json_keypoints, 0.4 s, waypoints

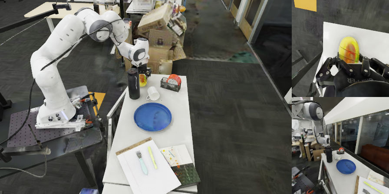R 599 201 6, -3 -1 -100, 94 -34 -2, 72. Camera 164 -906 928, 29 67 -68, 92 -39 0
{"arm": {"points": [602.5, 202.2, 126.3, 555.9, 217.0, 7.5, 642.3, 185.9, 5.2]}}

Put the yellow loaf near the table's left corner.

{"arm": {"points": [604.4, 204.6, 120.2, 579.4, 214.3, 0.4, 627.3, 195.6, 0.0]}}
